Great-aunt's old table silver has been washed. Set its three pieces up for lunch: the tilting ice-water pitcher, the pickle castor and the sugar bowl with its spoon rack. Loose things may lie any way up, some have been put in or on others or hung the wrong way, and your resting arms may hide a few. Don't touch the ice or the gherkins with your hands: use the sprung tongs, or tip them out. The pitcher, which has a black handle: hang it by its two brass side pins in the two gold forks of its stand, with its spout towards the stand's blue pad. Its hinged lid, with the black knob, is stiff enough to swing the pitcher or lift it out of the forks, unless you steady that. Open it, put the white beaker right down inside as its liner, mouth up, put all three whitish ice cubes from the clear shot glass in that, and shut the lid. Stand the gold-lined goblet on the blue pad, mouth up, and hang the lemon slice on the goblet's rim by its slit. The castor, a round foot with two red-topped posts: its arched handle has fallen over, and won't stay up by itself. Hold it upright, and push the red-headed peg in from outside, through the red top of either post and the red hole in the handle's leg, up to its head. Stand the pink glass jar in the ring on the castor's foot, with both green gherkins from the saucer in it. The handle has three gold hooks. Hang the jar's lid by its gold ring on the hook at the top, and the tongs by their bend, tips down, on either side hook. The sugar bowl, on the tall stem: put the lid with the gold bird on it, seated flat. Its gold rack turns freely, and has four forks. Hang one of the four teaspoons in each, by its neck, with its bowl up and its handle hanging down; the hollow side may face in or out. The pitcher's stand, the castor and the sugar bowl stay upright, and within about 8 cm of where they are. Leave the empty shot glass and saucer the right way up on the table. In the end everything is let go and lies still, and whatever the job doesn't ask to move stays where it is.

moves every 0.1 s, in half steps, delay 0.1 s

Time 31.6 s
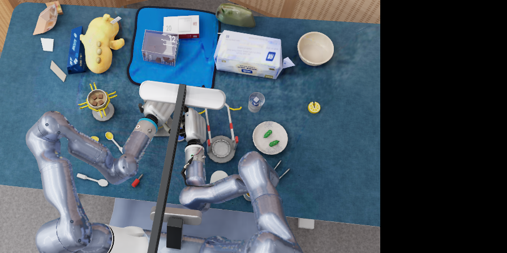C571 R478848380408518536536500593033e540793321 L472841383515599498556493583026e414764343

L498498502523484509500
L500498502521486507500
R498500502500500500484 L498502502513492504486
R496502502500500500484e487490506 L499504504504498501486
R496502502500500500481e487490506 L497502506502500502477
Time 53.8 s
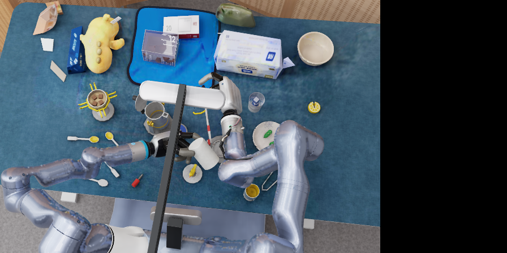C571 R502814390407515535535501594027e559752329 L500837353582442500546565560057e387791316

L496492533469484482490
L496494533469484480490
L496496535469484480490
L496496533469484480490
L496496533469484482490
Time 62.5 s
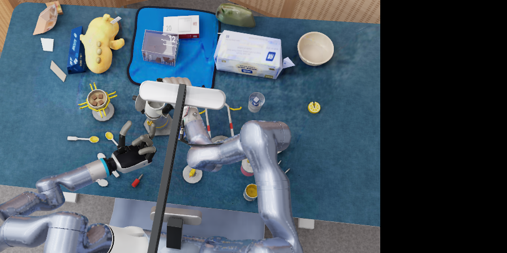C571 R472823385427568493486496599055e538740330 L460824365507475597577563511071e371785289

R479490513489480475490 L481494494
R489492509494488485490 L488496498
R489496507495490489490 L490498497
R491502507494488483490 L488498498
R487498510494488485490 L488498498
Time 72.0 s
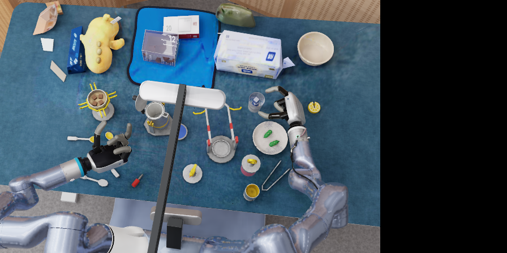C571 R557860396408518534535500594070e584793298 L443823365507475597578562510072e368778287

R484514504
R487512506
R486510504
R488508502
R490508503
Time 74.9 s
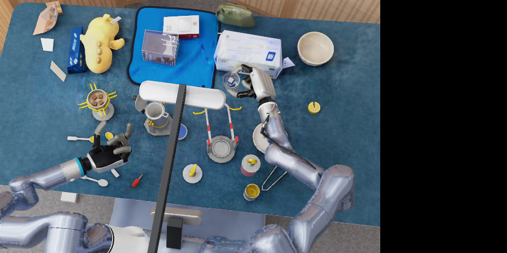C571 R528837405407530520518490598043e585781307 L443823365507475597578562510072e368778287

R454486502501492494490
R451492498503490492490
R443500493505488489490
R430498489503486492490
R432506486503486490490
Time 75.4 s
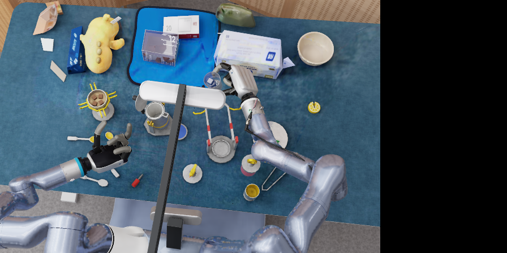C571 R513835404408538511507487599043e580779313 L443823365507475597578562510072e368778287

R430506487505484489490
R448506490503488494490
R455506492503490492490
R448508490505486489490
R436504486507482489490
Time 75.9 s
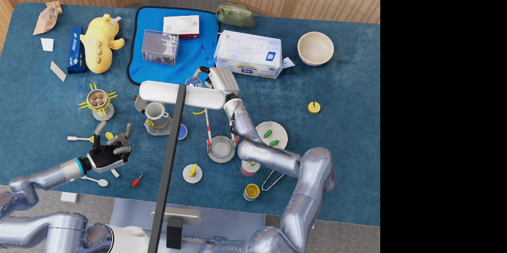C571 R499837401411545502494484599043e574779318 L443823365507475597578562510072e368778287

R444504489507484489490
R451500492507484489490
R455500492509482489490
R461496493511480489490
R465496494511478491490
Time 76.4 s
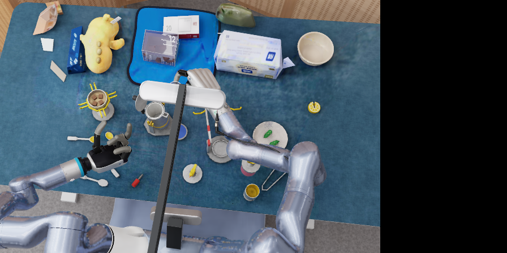C571 R486837398416554492478479595043e568779322 L443823365507475597578562510072e368778287

R480496499507488493490
R484496500507488493490
R480492499509484493490
R484494500509486493490
R486496500507488495490
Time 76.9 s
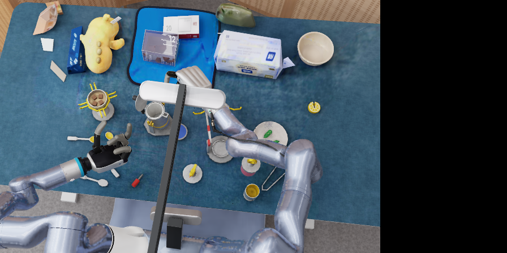C571 R481837398421560485463475589043e565778323 L443823365507475597578562510072e368778287

R486500500507488493490
R486502498507488493490
R490508499505494495490
R496514501
R498510500
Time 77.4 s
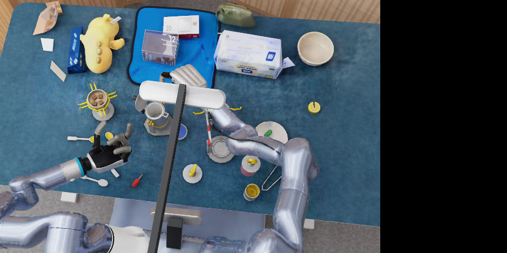C571 R478837397425564482455472585043e563778324 L443823365507475597578562510072e368778287

hold
hold
hold
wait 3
R498498498509500491490
R496496497518500482490
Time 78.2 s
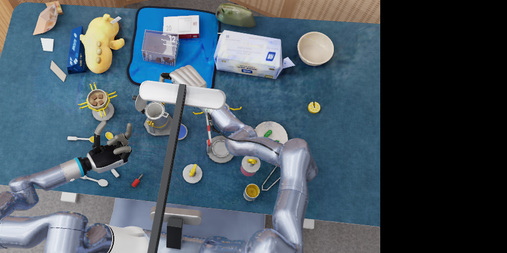C571 R478838398427566483455471584043e563779324 L443823365507475597578562510073e368778287

R491492495524500481490
R494492499528500480490
R495496495528500480490
R495498493528500480490
R493498493528500480490
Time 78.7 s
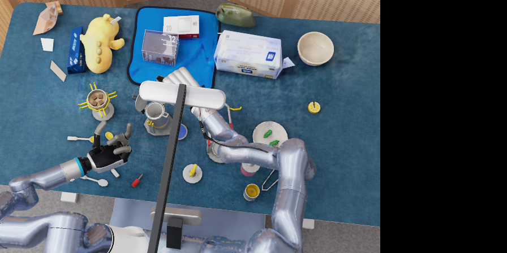C571 R478838397442581501448462576043e561780324 L443823365507475597578562510073e368778287

R493498493528500480490
R493498493528500480490
R495498493528500478490
R493498491529500478490
R491498491530500480490
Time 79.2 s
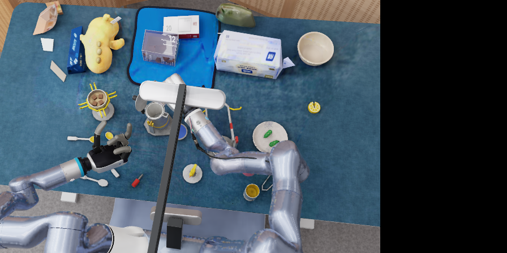C571 R477837396459588524439454565043e558783324 L443823365507475597578562510073e368778287

R491500491528498480490
R493498493526498481490
R495498493524500483490
R495498493520500485490
R495498493518500486490
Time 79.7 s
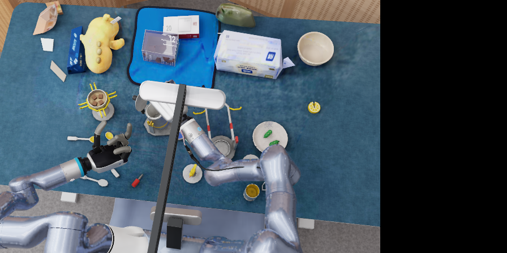C571 R475837394474586544431451553043e553787323 L443823365507475597578562510073e368778287

R495496495518500486490
R495498495518500486490
R495498495518500486490
R495496495518500486490
R493496493518500486490
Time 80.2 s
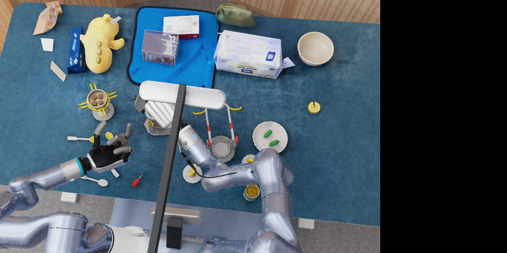C571 R474836393485580558425453546043e549790322 L443823365507475597578562510073e368778287

R495496493518500486490
R495498493519498488490
R495498495521498487490
R495498493520500485490e475506497
R493498491518500486490e475506497
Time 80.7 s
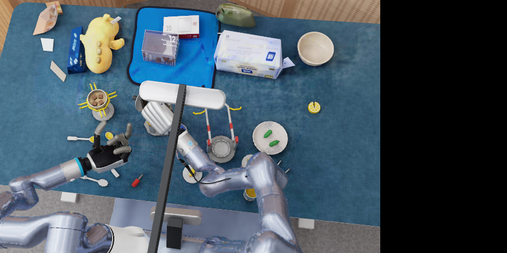C571 R473835391495569572418456537043e545794320 L443823365507475597578562510073e368778287

R493498493518500486490
R498500496511500491490
hold
hold
hold
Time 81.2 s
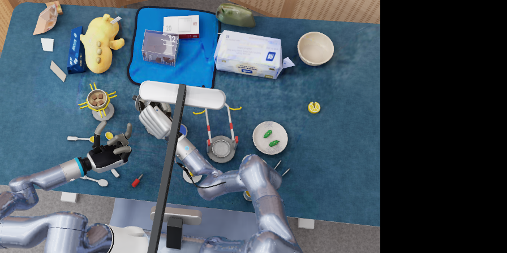C571 R472835390499564577416458533043e542794320 L443823365507475597578562510073e368778287

R503500506491500507490 L502496504509500507490
R505502507482500514490 L505492505518502514490
R510502513476502517490 L505490509525504519482
R511504511472502520490 L507490511529504523486
R511504511472502522490 L509488511531506522483
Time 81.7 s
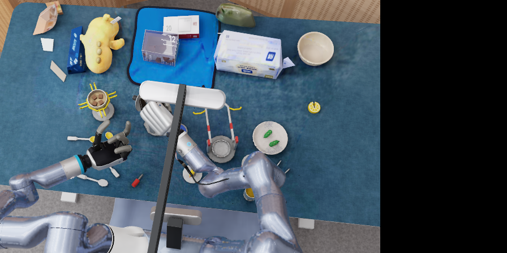C571 R472835391492573568420455539043e545792321 L444821366513463592571568518057e368778287

R511504511474502519490 L509486511531506520488
R511504511474500519490 L508490513531506522487
R509504511472500520490 L506492513531504522493
R509504511472502520490 L506492515533504522500
R509502509472502520490 L506494517533504522500
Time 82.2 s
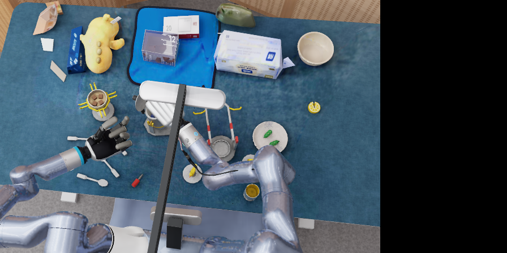C571 R474836393477584549428451550043e551787323 L446818369527442577558574535034e369779288

R525482507482506518490 L506496519531506522500
R541462505490510517490 L506496517531506522500
R559468503489516524490 L504498520531506520500
R571484503487518528490 L504500520529506519500
R553498501490514519490 L504498514518504512500
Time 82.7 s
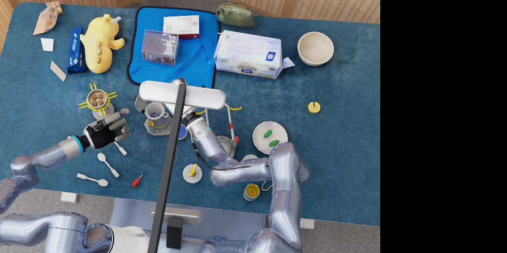C571 R483832394464585539442447562043e559784323 L448818373543430557546571553034e370782290

R551500504492512517490 L503498512518502512500
R561504504489514524490 L502502516524504515500
R564504510492514519490 L502500516520502514500
R558508509494512517490 L504498514518504512500
R564512510492512519490 L504500514522504513500
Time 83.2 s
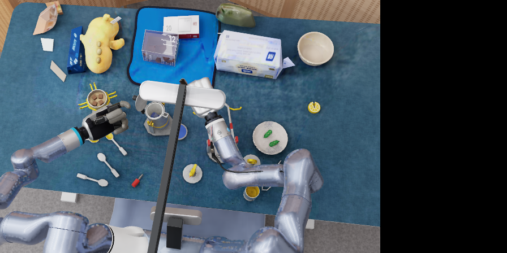C571 R497832395453581536460444572043e568786318 L448818377553427542540566564033e372784293

R574516513490514519490 L502502516522504513500
R572516515492514519490 L504502514520504514500
R570520515492512519490 L504500516520504514500
R574522515492512519490 L502500516520504512500
R552516510495508511490 L501500510513502508500
